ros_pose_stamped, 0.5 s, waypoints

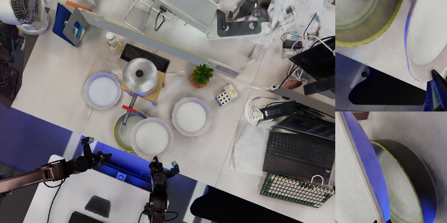R 278 -187 184, 62 37 -70, -60 -36 -72, 3. L 219 15 250, 43 -55 -72, 44 -57 70, 32. Camera 426 -190 1514, 6 2 -100, 36 -93 0
right_pose: {position: {x: 0.2779, y: -0.1869, z: 0.1840}, orientation: {x: -0.802, y: 0.453, z: -0.192, w: 0.340}}
right_gripper: {position: 0.0025}
left_pose: {position: {x: 0.2189, y: 0.0147, z: 0.2495}, orientation: {x: 0.877, y: 0.298, z: 0.121, w: 0.358}}
left_gripper: {position: 0.0319}

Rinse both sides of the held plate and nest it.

right_pose: {position: {x: 0.2208, y: -0.1502, z: 0.1927}, orientation: {x: -0.823, y: 0.427, z: -0.169, w: 0.335}}
right_gripper: {position: 0.0000}
left_pose: {position: {x: 0.2192, y: 0.0151, z: 0.2491}, orientation: {x: 0.877, y: 0.299, z: 0.121, w: 0.357}}
